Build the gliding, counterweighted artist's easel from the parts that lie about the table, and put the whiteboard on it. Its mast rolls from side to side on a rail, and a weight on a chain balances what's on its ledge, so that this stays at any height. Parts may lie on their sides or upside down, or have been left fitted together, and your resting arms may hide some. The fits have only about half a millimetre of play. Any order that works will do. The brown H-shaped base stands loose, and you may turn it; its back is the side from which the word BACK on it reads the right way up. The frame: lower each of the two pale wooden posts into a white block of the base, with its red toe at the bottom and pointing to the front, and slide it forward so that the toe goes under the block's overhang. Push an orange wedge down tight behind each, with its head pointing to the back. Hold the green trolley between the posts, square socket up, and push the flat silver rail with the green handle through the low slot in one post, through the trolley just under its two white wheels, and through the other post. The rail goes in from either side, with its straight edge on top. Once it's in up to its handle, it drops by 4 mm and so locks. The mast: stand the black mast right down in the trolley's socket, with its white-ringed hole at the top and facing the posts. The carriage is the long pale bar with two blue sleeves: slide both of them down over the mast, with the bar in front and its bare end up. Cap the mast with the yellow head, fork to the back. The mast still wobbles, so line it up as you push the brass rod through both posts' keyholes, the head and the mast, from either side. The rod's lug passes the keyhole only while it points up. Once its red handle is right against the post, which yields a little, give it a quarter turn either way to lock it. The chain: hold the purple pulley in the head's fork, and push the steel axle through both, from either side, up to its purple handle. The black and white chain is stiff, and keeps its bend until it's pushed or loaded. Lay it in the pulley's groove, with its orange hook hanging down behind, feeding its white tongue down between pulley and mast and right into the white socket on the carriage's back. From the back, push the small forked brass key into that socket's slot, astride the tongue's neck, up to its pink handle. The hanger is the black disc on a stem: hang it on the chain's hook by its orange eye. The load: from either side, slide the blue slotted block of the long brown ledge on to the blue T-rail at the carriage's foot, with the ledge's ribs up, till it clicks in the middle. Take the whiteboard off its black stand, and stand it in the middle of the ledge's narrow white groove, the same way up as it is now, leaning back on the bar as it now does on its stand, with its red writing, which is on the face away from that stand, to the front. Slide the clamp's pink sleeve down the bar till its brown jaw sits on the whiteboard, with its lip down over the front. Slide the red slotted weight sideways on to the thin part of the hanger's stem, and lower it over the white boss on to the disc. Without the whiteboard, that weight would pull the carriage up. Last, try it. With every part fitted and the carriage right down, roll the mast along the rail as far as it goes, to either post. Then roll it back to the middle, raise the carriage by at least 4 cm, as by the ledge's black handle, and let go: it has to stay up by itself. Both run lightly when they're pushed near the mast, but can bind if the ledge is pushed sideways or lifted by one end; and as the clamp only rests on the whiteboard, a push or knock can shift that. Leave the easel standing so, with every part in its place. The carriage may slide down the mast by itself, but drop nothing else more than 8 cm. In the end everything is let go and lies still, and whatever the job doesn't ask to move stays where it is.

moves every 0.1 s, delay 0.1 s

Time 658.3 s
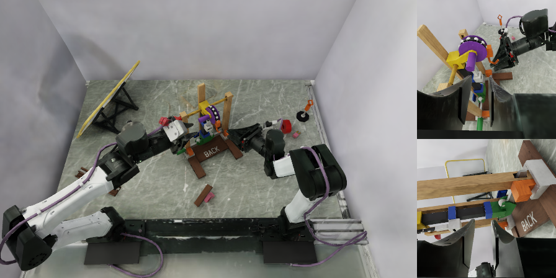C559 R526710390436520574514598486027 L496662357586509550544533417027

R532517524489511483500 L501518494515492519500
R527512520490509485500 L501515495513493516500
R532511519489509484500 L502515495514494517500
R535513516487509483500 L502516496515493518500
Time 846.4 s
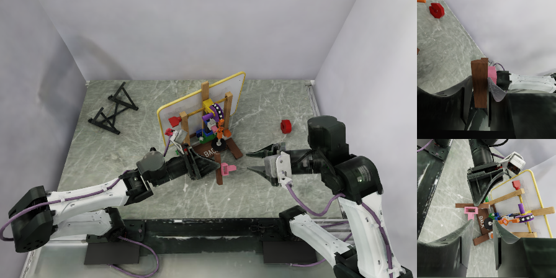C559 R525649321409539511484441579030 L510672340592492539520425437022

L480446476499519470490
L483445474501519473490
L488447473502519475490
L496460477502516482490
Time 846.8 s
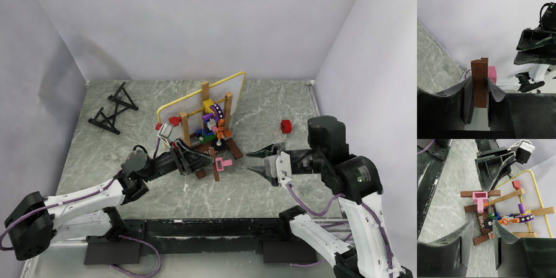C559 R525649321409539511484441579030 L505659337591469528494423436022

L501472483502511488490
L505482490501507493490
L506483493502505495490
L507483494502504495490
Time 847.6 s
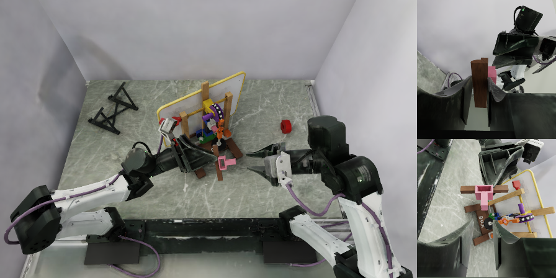C559 R525649321409539511484441579030 L508653335590462520483425437022

L500491494501502497490
L499491494501502497490
L499490494501502497490
L499490494501502497490
L499490494501502497490
L499491494501502497490
L499490494501502497490
L499490494501502497490
L499490494501502497490
L499490494501502497490
L499490494501502497490
L499491495501502497490
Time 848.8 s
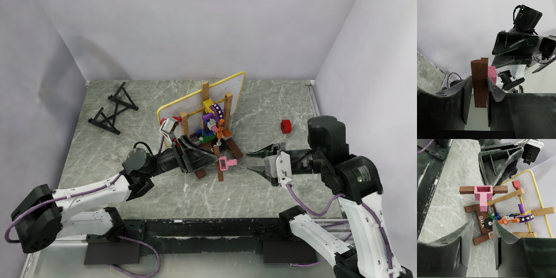C559 R525649321409539511484441579030 L509652335590462519482425436022

L498493496501502497490
L498494497
L498495497
L499497498
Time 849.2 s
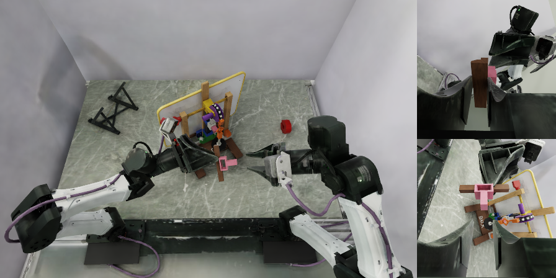C559 R525649321409539511484441579030 L509651334590461519481425436022

L499497498
L499498499
L499498499
L499498499
L499498499
L499498499
L499498499
L499498499
L499498499
L499499499
hold
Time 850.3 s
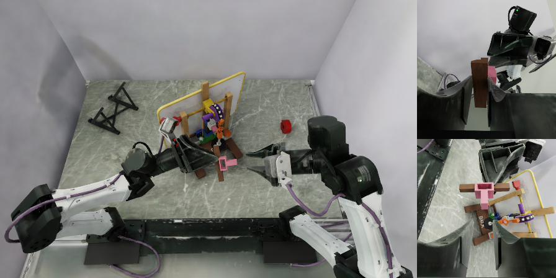C559 R525649321409539511484441579030 L508650334590460518480426436022

hold
hold
hold
hold
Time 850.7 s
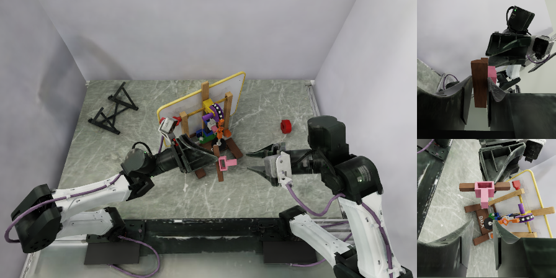C559 R525649321409539511484441579030 L508650334589459518479426436022

R494501500
R489502500
R484504502500501499500
R484506508499503498500
R484506513499506498500
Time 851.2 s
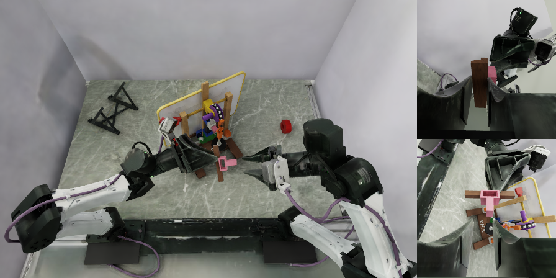C559 R522650317409540506479441578030 L508650334589459518479426436022

R486505515500507499500
R489506516499507499500
R491506516499507499500
R490505514499506500500
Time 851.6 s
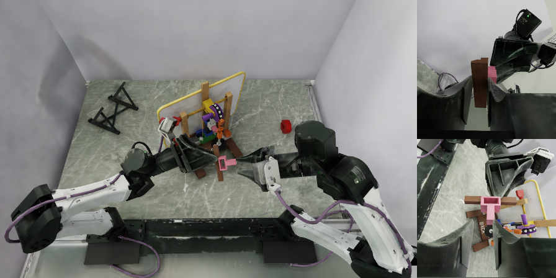C559 R519650318409541508481440578030 L508650334589459518479426436022

R489507511499504500500
R489507511499504500500
R489505511500504500500
R489504510500504500500
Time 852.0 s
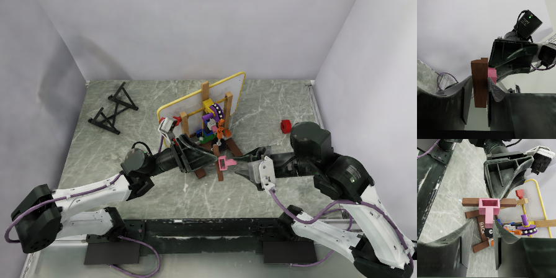C559 R517651319409541509481440578030 L508650334589459518479426436022

R491504510500504500500
R493504511499504500500
R495504511499504500500
R495504509499503500500
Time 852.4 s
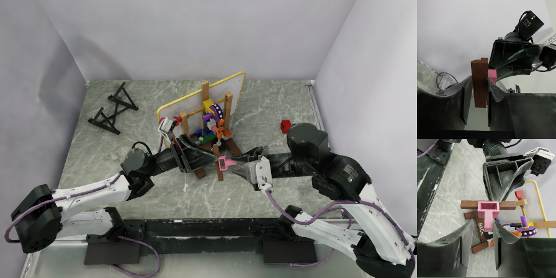C559 R516651319409541509481440578030 L508650334589459518479426436022

R496504509499503500500
R496504509499503500500
R496504508499503500500
R496504507
R496504508
R496504508499503500500
R496504508499503500500
R496504508
R496504508499503500500
R496504508499503500500
R496504508499503500500
R496504508499503500500
R496504508499503500500
R497503507
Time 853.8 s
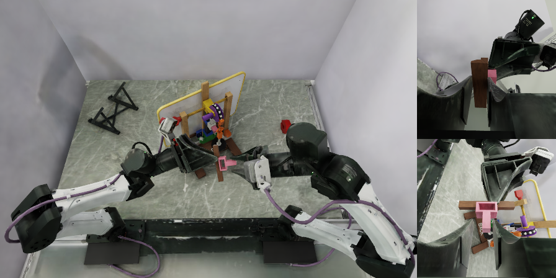C559 R515652320409541510482441578030 L508650334589459518479426436022

R498501505
R499500503
hold
hold
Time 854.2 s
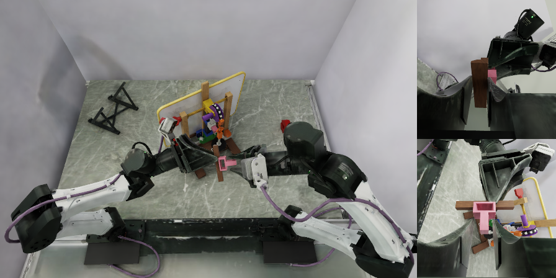C559 R514652321409541511483441579030 L508650334589459518479426436022

hold
R500500500500500500470
R500499500500500500470
R500499499500500500481
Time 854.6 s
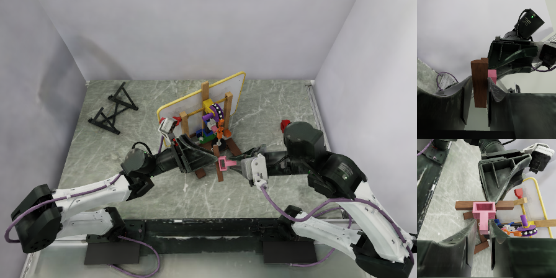C559 R514652321409541511483441579012 L508650334590459518479426436022

R500500500500500500489
R500499500501500500489
R501500500501500500489
L500500500500500500519
L500500500500500500519
L500500500500500500518
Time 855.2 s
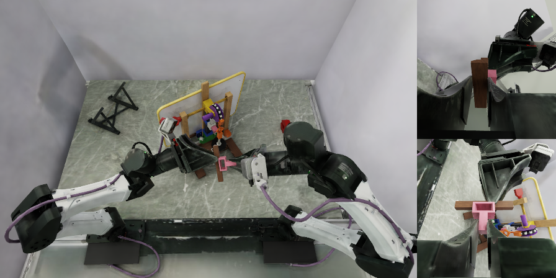C559 R514653321409541511483441579012 L508650334590459518479426436038

hold
R501498500
R500498500
R500498500
R500498499
R501498500
hold
R500498500
R500498499
R500498499
R500498500
R500498499
R500498500
R500498500
R500498500
R500498499
R500498500
R501498500
R500498499
R500498499
R500498499
R500498499
R500498499
R500498499
R500498499
R500498499
R500498499
R500498499
R500498499
R500498499 L489505497
R500498499 L477509495
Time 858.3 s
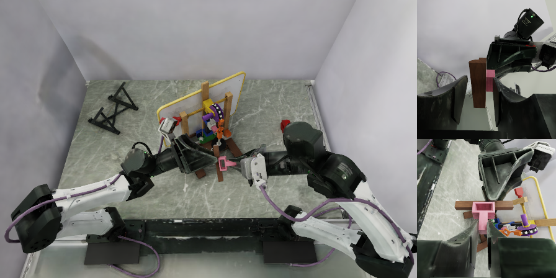C559 R514653321410541512483441579012 L508651334590459518479426436039

R500498499 L467517500501497504500
R500498499 L461518506503495506500
L471515508502496507500
L482526517501495514500
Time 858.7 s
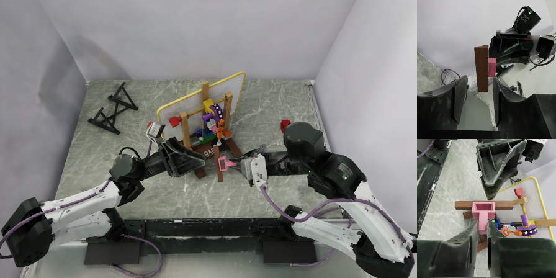C559 R514653321410541511483441579012 L496653334589460521483428433039

L492534527500494520500
L496532525499494519500
R500497506499503501490 L491528529500493521500
R499495511498507501490 L488523530502494521500
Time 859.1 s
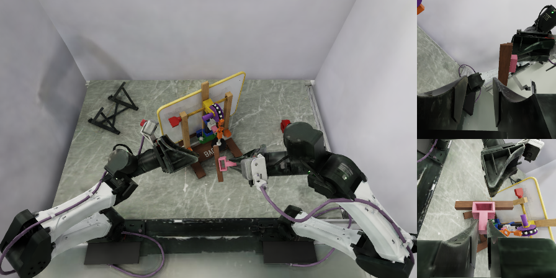C559 R514653321409541511483441579012 L494663341593474527498425434039

R499494512498507501490 L488516525503495518500
R497493519495511502490 L482518527502494519500
R496491525493515503490 L479523524500496521500
R496489525493515504490 L480519521499497520500
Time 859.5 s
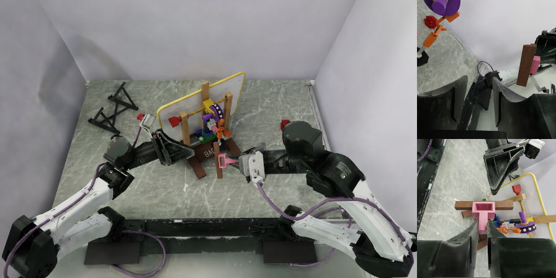C559 R513652325411541517489443581012 L490668349594490533516426434039

R496487528493517505490 L472518520498497520500
R496485531493518506490 L469521515495498521500
R497484531493519506490 L467521513495499520500
R498484532493519507490 L462518508492499518500
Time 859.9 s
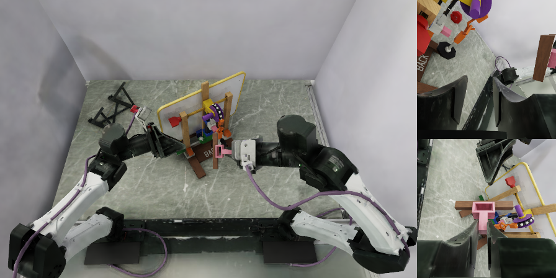C559 R511651332413541527502448585012 L480672357591506540533429437039

R499484531493519508490 L459515500490501517500
R499483532493520509490 L454512495489502516500
R500484524495515507490 L467508491491503512500
R500483525495516508490 L470503484488504507500
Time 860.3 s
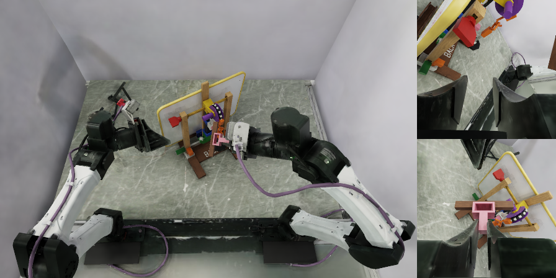C559 R509649340416540537517454587012 L467674362587522545547431444039

R501483526495516509490 L470498478485504503500
R501483529495518510490 L462488479483502501500
R500479535494522512490 L461480486480500497500
R499478540493524514490 L467477487476500492500
